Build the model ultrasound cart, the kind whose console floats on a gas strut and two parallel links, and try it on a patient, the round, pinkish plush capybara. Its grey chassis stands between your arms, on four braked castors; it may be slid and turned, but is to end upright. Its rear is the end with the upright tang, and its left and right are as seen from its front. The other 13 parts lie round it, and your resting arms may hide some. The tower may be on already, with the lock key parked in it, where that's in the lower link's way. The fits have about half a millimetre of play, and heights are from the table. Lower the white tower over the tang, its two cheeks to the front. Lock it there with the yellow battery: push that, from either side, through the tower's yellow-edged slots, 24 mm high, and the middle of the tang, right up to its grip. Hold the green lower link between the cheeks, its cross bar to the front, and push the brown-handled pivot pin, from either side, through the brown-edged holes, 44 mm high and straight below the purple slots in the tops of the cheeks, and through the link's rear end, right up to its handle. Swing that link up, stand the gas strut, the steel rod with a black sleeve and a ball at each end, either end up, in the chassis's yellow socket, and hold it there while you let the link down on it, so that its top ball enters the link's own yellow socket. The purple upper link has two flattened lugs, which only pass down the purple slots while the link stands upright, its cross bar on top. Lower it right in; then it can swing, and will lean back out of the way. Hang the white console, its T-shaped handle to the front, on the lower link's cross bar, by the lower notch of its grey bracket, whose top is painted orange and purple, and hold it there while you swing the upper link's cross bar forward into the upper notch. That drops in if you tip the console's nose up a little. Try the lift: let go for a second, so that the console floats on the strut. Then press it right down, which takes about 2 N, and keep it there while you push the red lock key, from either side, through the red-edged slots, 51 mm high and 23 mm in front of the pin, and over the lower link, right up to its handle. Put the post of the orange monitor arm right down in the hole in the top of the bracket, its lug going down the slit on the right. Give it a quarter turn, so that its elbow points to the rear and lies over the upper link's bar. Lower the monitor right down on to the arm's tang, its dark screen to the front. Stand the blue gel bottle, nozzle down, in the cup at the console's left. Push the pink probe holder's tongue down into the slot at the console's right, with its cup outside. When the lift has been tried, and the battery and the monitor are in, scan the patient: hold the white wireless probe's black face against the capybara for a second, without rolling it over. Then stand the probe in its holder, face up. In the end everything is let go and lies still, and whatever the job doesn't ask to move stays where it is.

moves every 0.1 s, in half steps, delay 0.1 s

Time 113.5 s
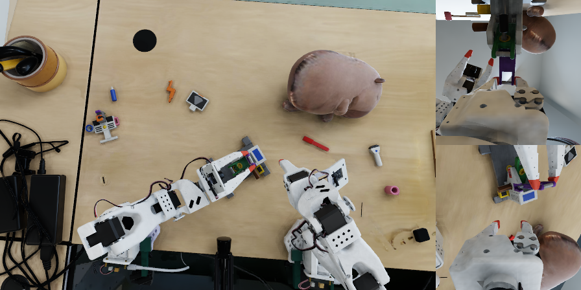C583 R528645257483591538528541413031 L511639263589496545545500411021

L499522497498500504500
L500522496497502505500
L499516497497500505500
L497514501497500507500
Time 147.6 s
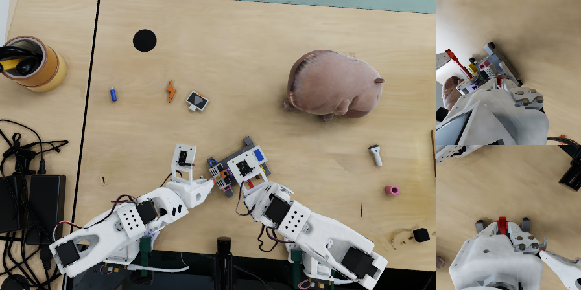C583 R514655244494600506589502546009 L491659253559574531580444480000

R493500514
R492498516
R495498515
R498500508
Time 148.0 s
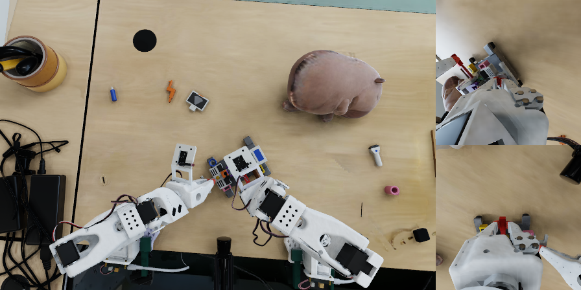C583 R513655246494600506589502546009 L491659253559574531581444480000

R500500504
hold
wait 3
R498498510502498501500
R493500519504494502500
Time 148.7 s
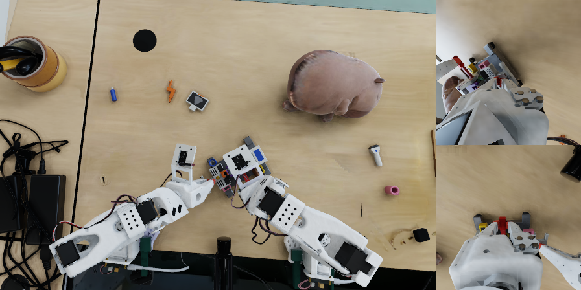C583 R512655247494600507588502547009 L491659253559574531581444480000

R492500521
R493500514
R493498514
R493498514501500498500
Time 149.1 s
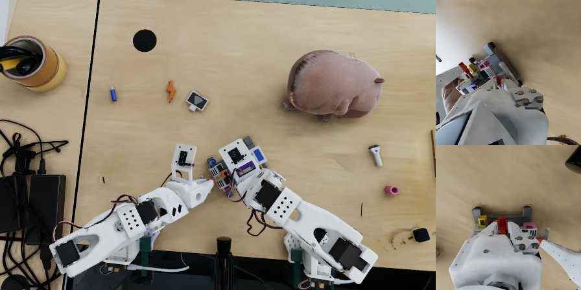C583 R511655250494599508588502548009 L491659253559574531581444480000

R493498514
R496498514501502498500
R500500504
R500498504
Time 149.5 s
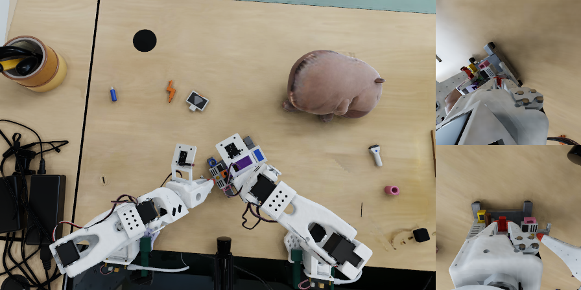C583 R510655252495600507588501548009 L491659253559574531581444480000

hold
R500498504
R504498500499500497509 L504488500
R510498498497500496509 L506476501503502499500
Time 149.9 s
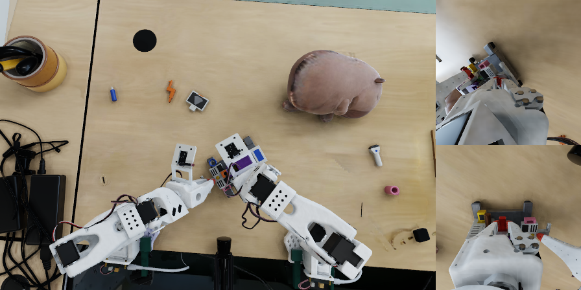C583 R510655252495600508588501548011 L491659253558576531582445481000

R508498497499500497507 L506466505505504498500
R503502493 L507458512511506496500
R505474480498496499500 L504442515523520502500
R508444469 L499428515531534508500
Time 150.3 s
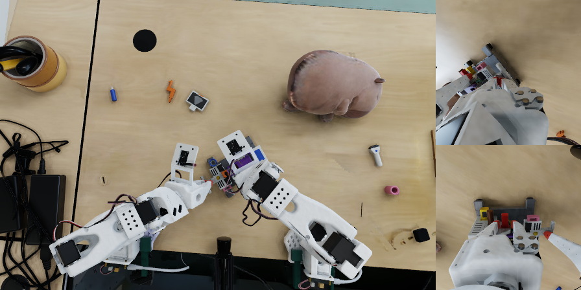C583 R511653253496600507588501547017 L488656252550582527586456472000

R502458477 L507442517524520496500
R500490487 L512464512513502486500
R499502488497496496500 L511476510507498486500
R499502488 L511474510510498485500
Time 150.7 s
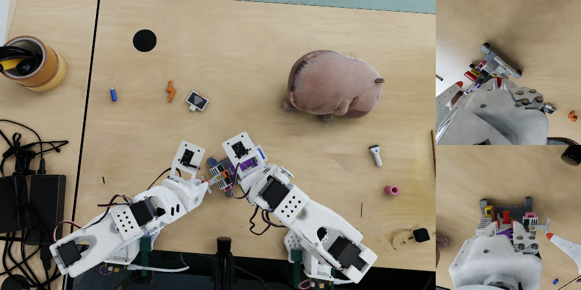C583 R512647252493599509589502546017 L488652253549583528585463462000

R499502488 L511474510510498485500
R501502489497496496500 L511474510510498485500
R501502494 L508482506505500489500
R500502496 L505488503503500493500
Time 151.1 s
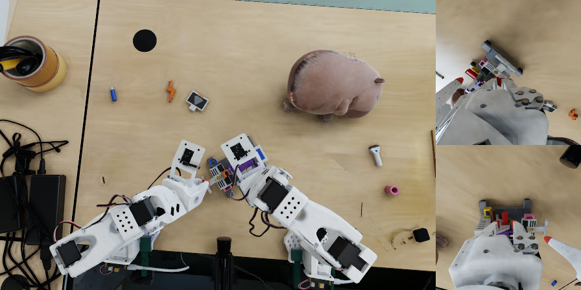C583 R512647251494599508588502547017 L488651254550581529584461462000

L504492502
L504494502
L502496501
hold
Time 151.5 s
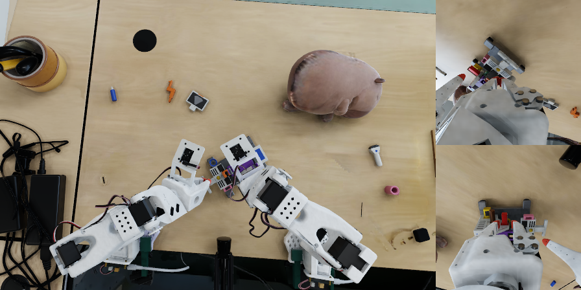C583 R512647251494599508588502548017 L489650254552580530583460461000

hold
hold
hold
R517490524503538504517 L501508531505496509524
R538480547504576506517 L502516561509494518524
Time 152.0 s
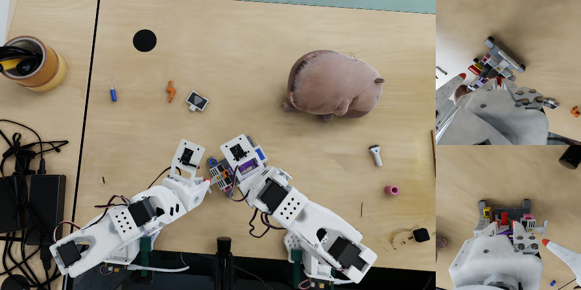C583 R512647251494600508591502541023 L489649257553578533583461461005

R558474559506602510512 L491530593507490532519
R566472558509610513500 L481534615507490537500
R571476551509612513500 L461536619503488537500
R575480547507612512500 L448536615497490534500
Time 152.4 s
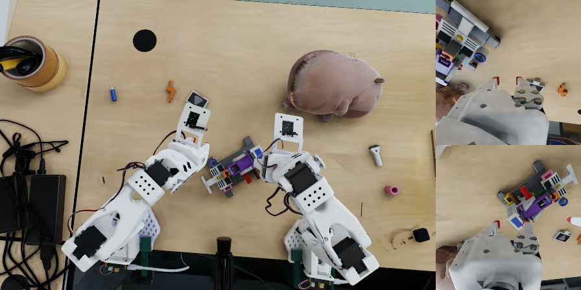C583 R525642262497599517593509464034 L485654279530586541592484465024

R581488543507614512500 L438532601495492529500
R584496542507614512500 L433530590492494525500
R586502530506612512500 L441524567491494518500
R590508521504612511500 L450520549491496514500
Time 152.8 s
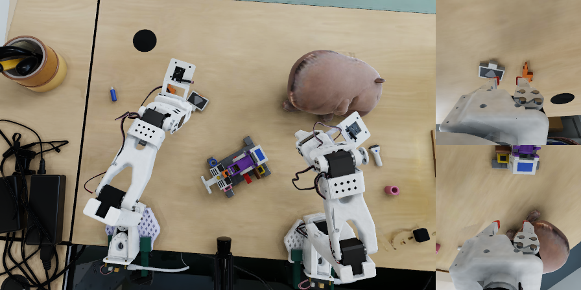C583 R541640269505598521534518408034 L473659298513591540596499470024

R593508509504612511500 L474512523494500508500
R598508500506614512500 L491508505
R596506490510612511500 L502506496
R594506483511612510500 L502508496
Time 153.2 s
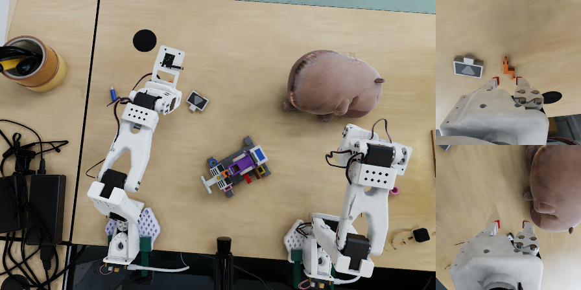C583 R560641270513597519454523414034 L469660301510592539596502471024

R590506470511610510500 L502508496
R590508461511612510500 L502506496
R583512451514612509500 L502504496
R578516442514612509500
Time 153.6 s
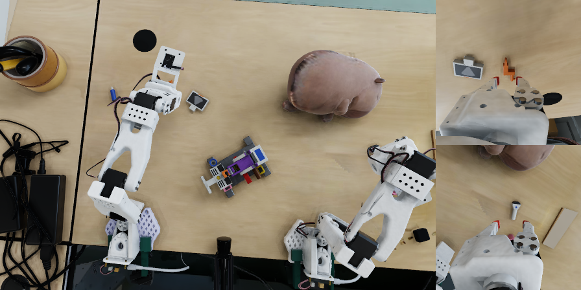C583 R578642262520597514405523479034 L469660301510592538596502471024

R573520435516612508500
R572526432517614506500
R562534425517610506500
R553540421518608504500
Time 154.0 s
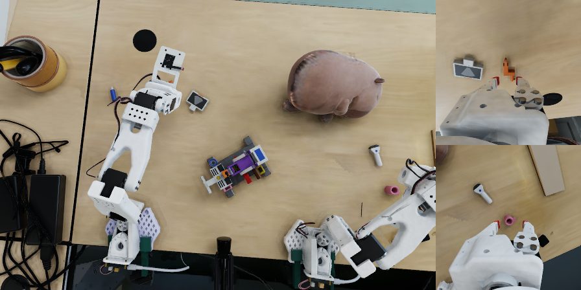C583 R592646249525597508420516558034 L469660301510592538596502471024

R540536426516592503500
R528530436513574502500
R515516465506540501500
R504508486502512501500
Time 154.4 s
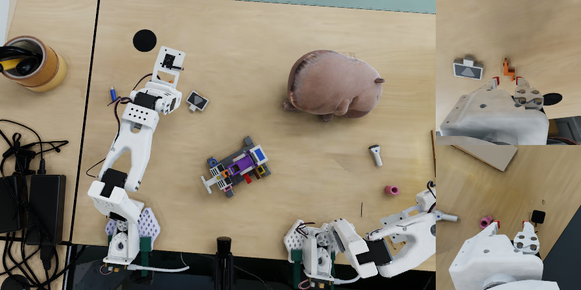C583 R598652237526596503459508591034 L469660301510592538596502471024

R503504495
R504502495
R504502495
R504502495
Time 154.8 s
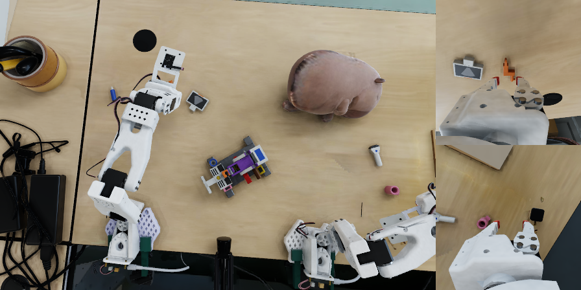C583 R598652237526596503459508591034 L469660301510592538596502471024

R504502497
hold
hold
hold
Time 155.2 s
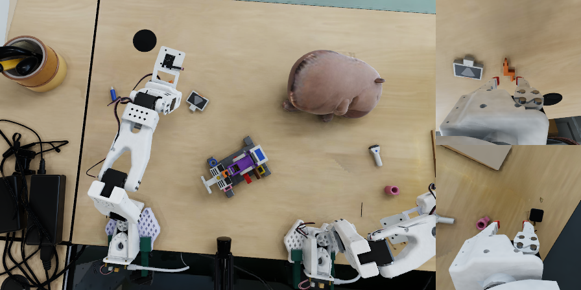C583 R599652237526596503460508591034 L469660301510592538596502471024

hold
R487506523505516504500 L503514499
R472512544511530510500 L506530496498502499500
R456518559511538514500 L503534495
R447522561512550517500 L500528496
R450520549509544513500 L495514502500498500500
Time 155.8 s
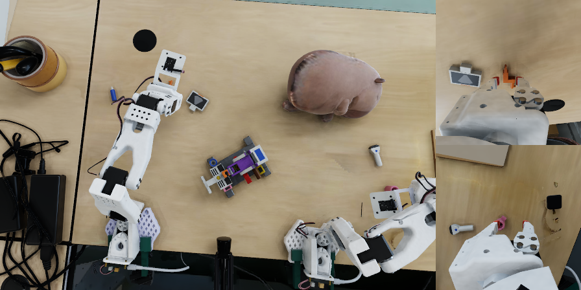C583 R592655247521598505495496600034 L469665301510592538596502471024

R454518536504536511500 L488508501
R473510520501518507500 L488504503
R491502509 L490504502
R496500503 L492502503500498500476
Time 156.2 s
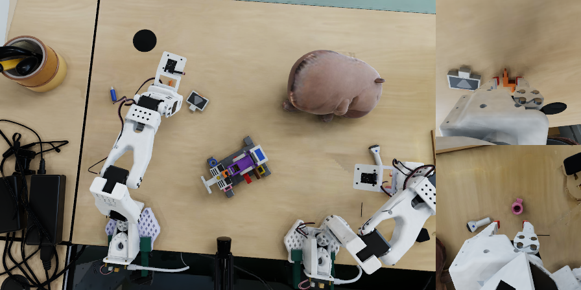C583 R587657251516599503512495599034 L469666301509592537595503470024

R495502502 L495502502500498500476
R495502502 L496502500500498500487
R496500503 L496502500500498500495
L496500503500498500494
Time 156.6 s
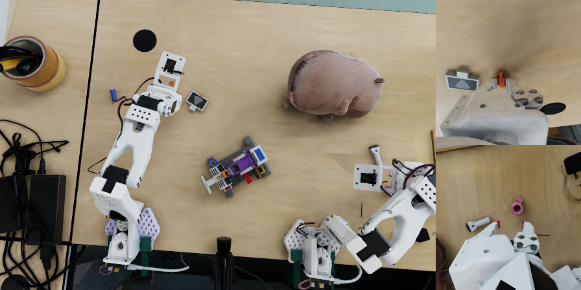C583 R586657251516599503511495599034 L468666301509592537595503470007

L497500501500498500495
hold
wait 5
R519504489501500498500 L514470493508522506495
R536506480500500496500 L528440487515546511494
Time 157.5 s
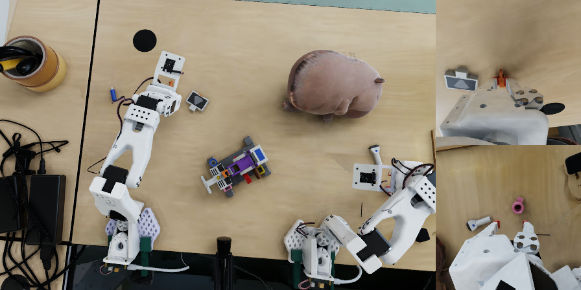C583 R587658251516599504509495599034 L468666301509592537594505466007

R531514477 L543444474526576519495
R518520480497502501500 L558464466534598525495
R509522491 L558478457536602531495
R500524500499500502500 L554474457540600532495
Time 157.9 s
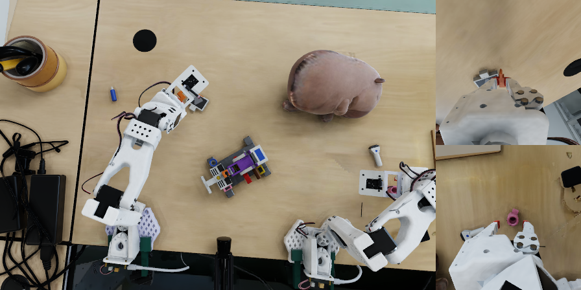C583 R591661248517599503509496600034 L476657296519586547554531422007

R503512495 L551474453542598533495
R506502487501502498500 L547474452546596533495
R505500489 L546474449550594535495
R503500488 L544472450553592534495
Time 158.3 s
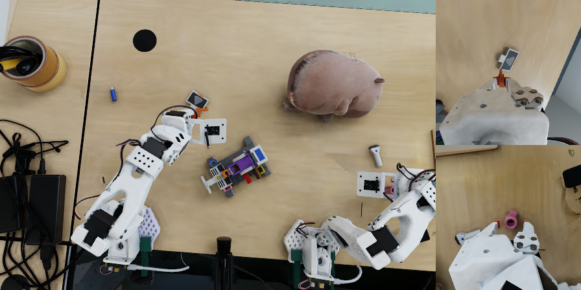C583 R590663247515599502509497600034 L486652287534576555482562424007

R503498493501502498476 L540472448557590534495
R504498495501502498476 L537474445559586535495
R506498496501500498484 L534474443563584535495
R506498496501500498493 L531472444568582534495
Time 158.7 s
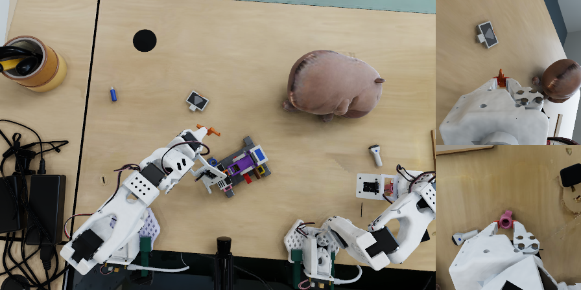C583 R590663247515599502508497600018 L493647277551564557431570484007

R504498495501502498493 L527472442571580532495
R504498497501502498493 L526472441574578531495
R503498499 L522474440577574528495
L518472440580572527495
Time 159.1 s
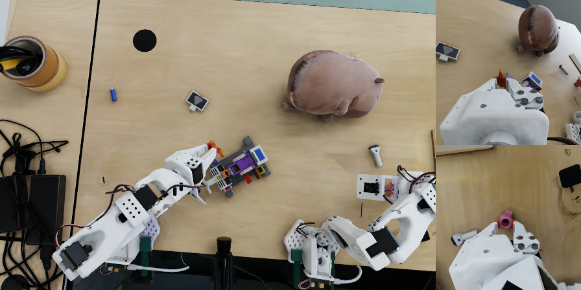C583 R591663246516599502509497600018 L498642265569550553428539557007

L514476447572560521495
L513480453562548514495
L512500470531530508495
L511516485507512503495
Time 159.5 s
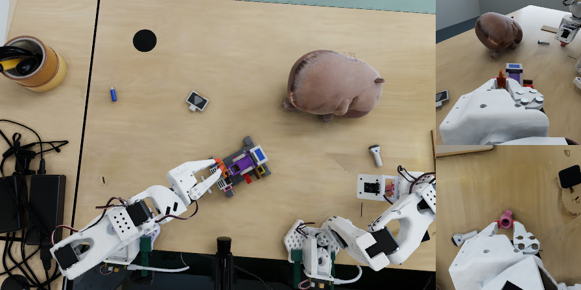C583 R591663246516599502509497600018 L500638257580538547450500586007

L507512490500506500495
L504506491
L503500493
L503498493
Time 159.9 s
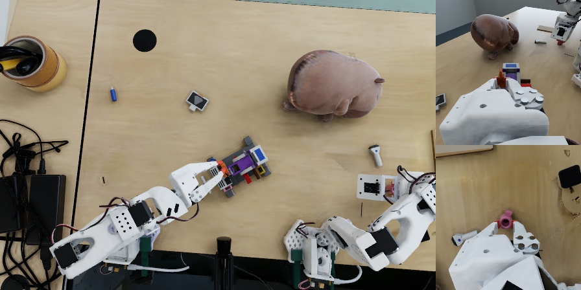C583 R591663246516599502509496600018 L501639257581537546451500587007

L503500493
L503500493
L502498496
hold
hold
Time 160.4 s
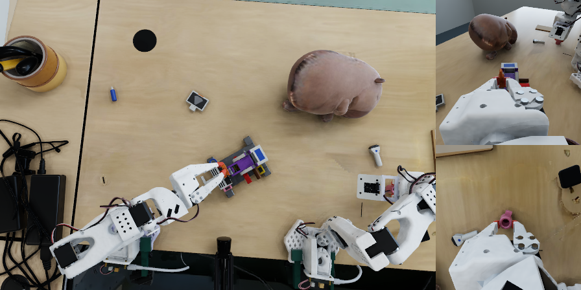C583 R591663246516599502509497600018 L501640256581537545452500588007

L502504496501502503495
L502510496503504504495
L501514498
L500516500
L500512500
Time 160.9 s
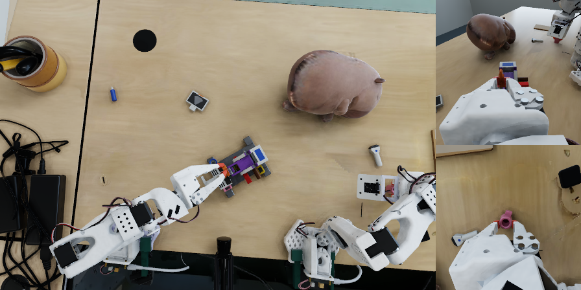C583 R591663246516599502509496600018 L501641256582537544453498588007

L500512500
L498516499
L498520499
L498518499
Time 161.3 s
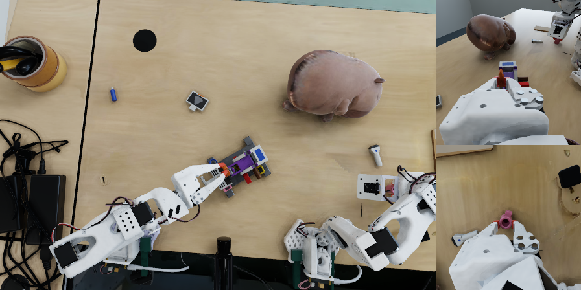C583 R591663246516599502509496600018 L502642256583534545453498588007

L496514498497500505495
L496512498497500505495
L498512499
L498510499
L496512498
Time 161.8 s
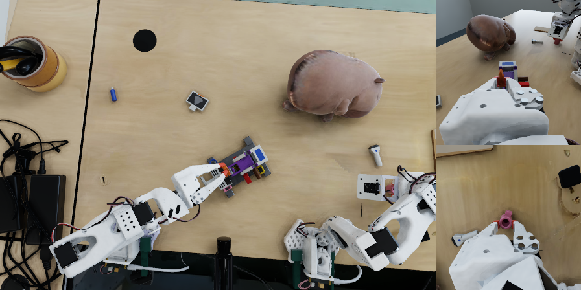C583 R591663246516599502509496600018 L502642256583534545453498588007

L498510499
L498508499
L498506499
L498506499
L497504501
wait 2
L502492501496500503495
L506480501495498502495
L504464500
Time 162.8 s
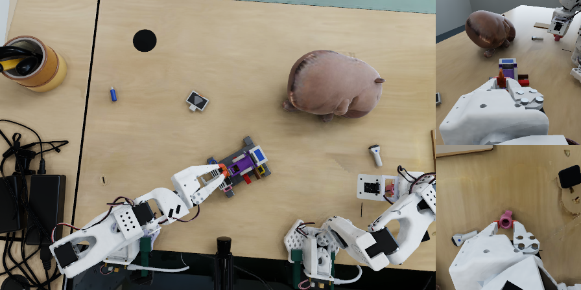C583 R591663246516599502509496600018 L501644256580541543453498588007

L503442499502500490495
L503460499503500488495
L504478500503500488495
L504486500502500490495
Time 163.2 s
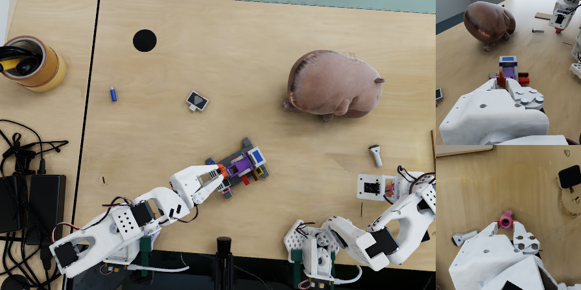C583 R591663246516599502509496600018 L501642255579545542453499588007

L504490500502500490495
L504488500504500491495
L504484500503500493495
L504482500502500490495
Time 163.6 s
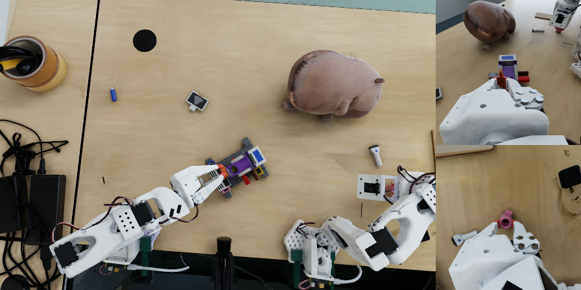C583 R591663246516599502509496600018 L501643255579545542453499588007

L505480503504500491495
L504482502504500491495
L504480500502500490495
L504484500502500492495
L504488502503500495495
L502492501
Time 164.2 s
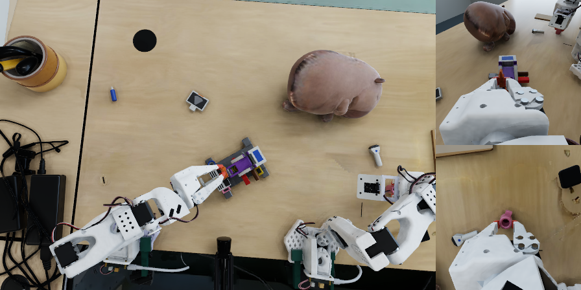C583 R591663246516599502509496600018 L501643255579544542453499588007

L502494501
L502496501
L500496500
hold
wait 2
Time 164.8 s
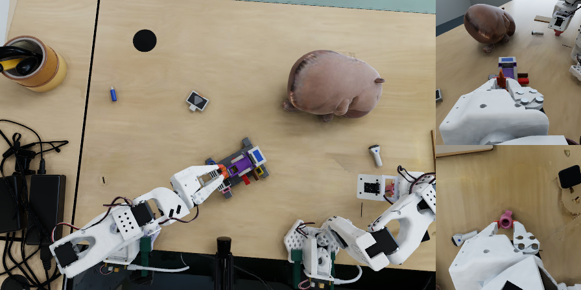C583 R591663246516599502509496600018 L501642255580543542453499588007

hold
L498490499504502500495
L495478496508504502495
L497484496506504501495
hold
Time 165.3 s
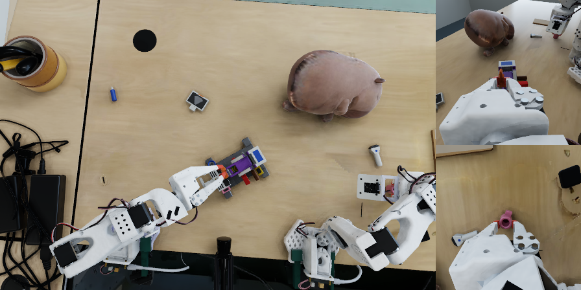C583 R591663246516599502509496600018 L501639255581541542455497589007

hold
hold
L500504500
L500510500497500501495
L498516499495498502495
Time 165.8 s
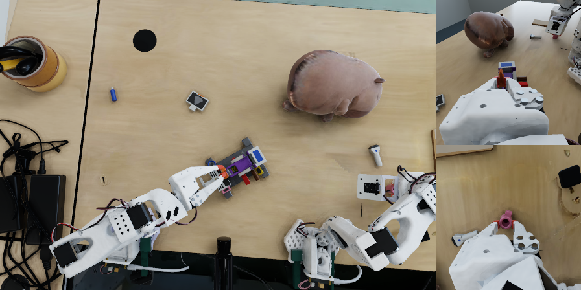C583 R591663246516599502509496600018 L501639255581540543455497589007

L498518499
L500522500496498503495
L499520502496498503495
L497516501
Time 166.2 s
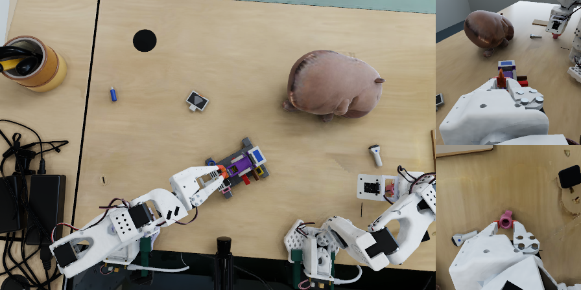C583 R591663246516599502509496600018 L501641255581540543455497589007

L498514499
L498516499498500499495
L497514501
L498512499
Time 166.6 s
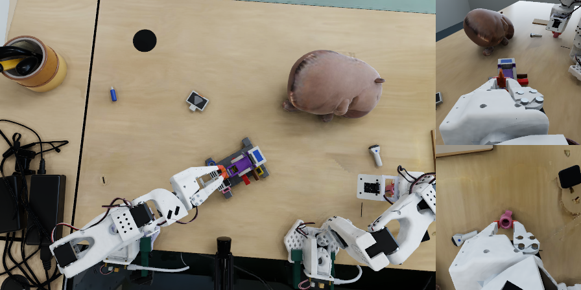C583 R591663246516599502509496600018 L501643255581540543455497589007

L498508499
L498508499
L497508501
L497508501
L498506499
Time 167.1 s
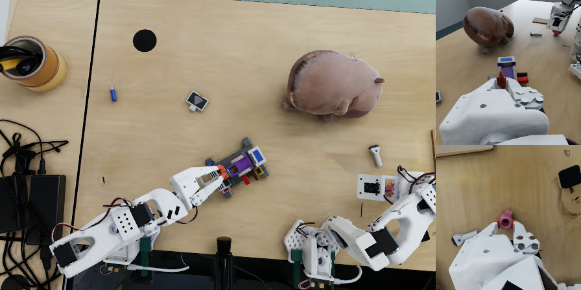C583 R591663246516599502509496600018 L501643255581540543455497589007

L498506499
L500504500
hold
hold
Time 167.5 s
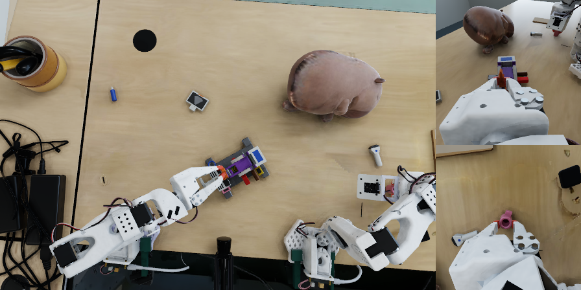C583 R591663246516599502509496600018 L501643255581540543454498589007

L498506499501500498507
L498512499500500496500
L498516499
L498514499
L499516497
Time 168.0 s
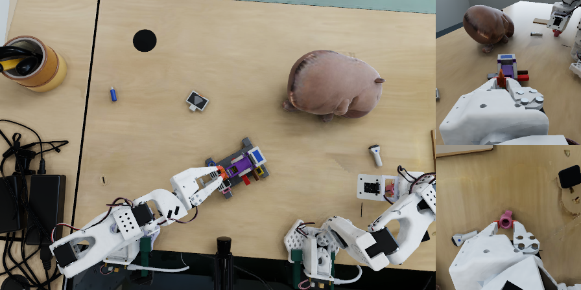C583 R591663246516599502509496600018 L500645255582538543454498589007

L499514497498500504500
L498506499
L499504497
L501504498
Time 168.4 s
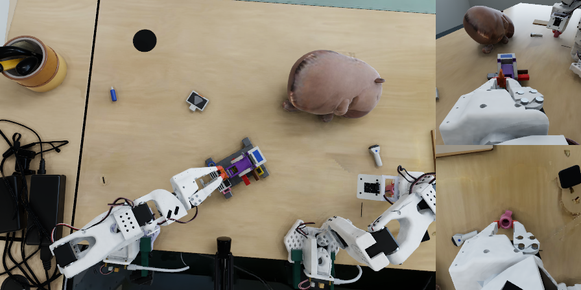C583 R591663246516599502509496600018 L500646255582537543454498589007

L500504500
hold
L501504498
hold
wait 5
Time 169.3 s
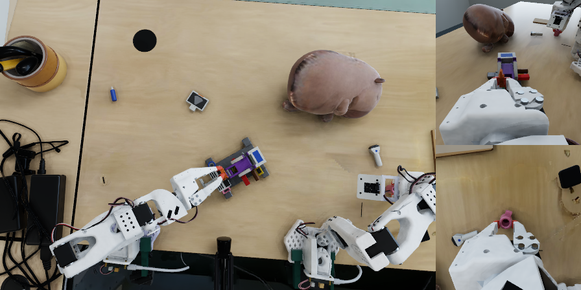C583 R591663246516599502509496600018 L500646255582538543454498589007

hold
R484472515498486499490 L497492505503498499514
R468444529498472499490 L495484511504494497513
R428448545496442498504 L497484512504496495510
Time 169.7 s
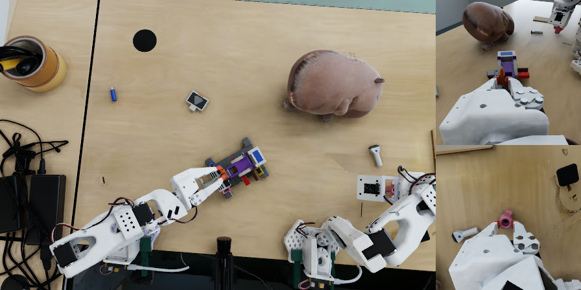C583 R588658248516599502503497600018 L500647255581540543454498589018

R393466553496418500500 L498488508504496495500
R377476545494406499490 L496488494507504499500
R375478540496400500490 L495484482510510502500
R372478532496396498504 L500486496506506501500
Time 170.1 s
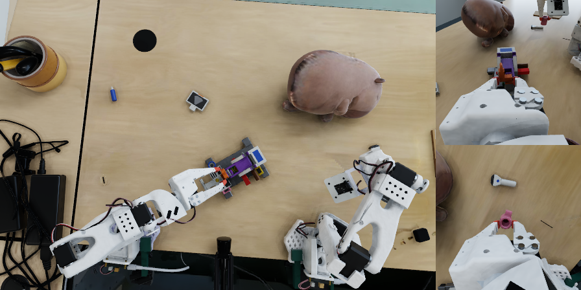C583 R565651259514599511441499581018 L499647253580544541456496590020

R369478524498392499500 L508490511504498497500
R370480498500390500490 L513488515504496495500
R370480476499390502490 L513484515504498495500
R379484451498388504504 L515484510505500494500
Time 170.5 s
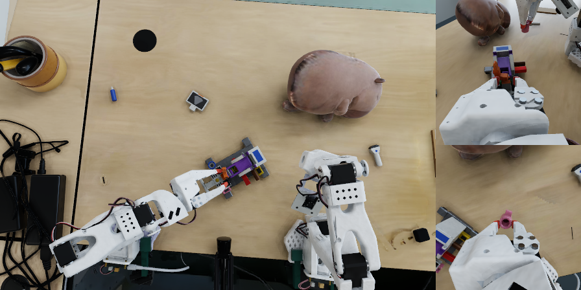C583 R538648260502599515401500515018 L501648254580545540457496590020

R386488432498386504500 L519486502505504494500
R392494429497394505490 L518486500504504495500
R395502432497402505490 L517484497505506494500
R419508437498422504504 L510486498503504493500
